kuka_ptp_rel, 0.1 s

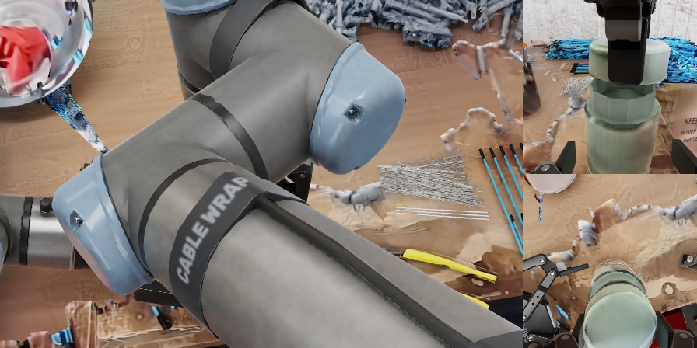R joints -36 -120 -81 -68 90 51, 508 165 134, 0 0 -100, 4 -100 0, 66. L joints -56 -117 -129 -66 24 133, 508 190 58, 28 -91 -31, -95 -30 1, 88. Camera 139 31 743, 56 17 -81, 22 -97 -6

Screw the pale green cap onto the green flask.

R: PTP_REL {A1 0.00, A2 -0.21, A3 -0.24, A4 0.47, A5 0.00, A6 0.00}
R: GRIP(25.2)
L: PTP_REL {A1 -0.77, A2 -0.53, A3 -0.23, A4 2.29, A5 -0.45, A6 -1.64}
